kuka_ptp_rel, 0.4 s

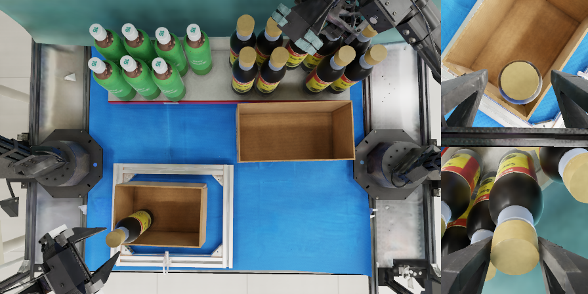R joints -44 11 -24 0 103 -91, 285 -176 313, 2 0 -100, 69 72 2, 35. L joints -65 -19 24 36 89 -99, -168 253 271, 31 -50 -81, -84 -54 1, 53. Camera 3 2 870, 6 2 -100, 0 -100 -2

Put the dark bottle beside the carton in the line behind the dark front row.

R: PTP_REL {A1 -0.67, A2 0.80, A3 0.46, A4 -0.04, A5 -1.24, A6 -1.00}
R: GRIP(0.0)
L: GRIP(54.0)
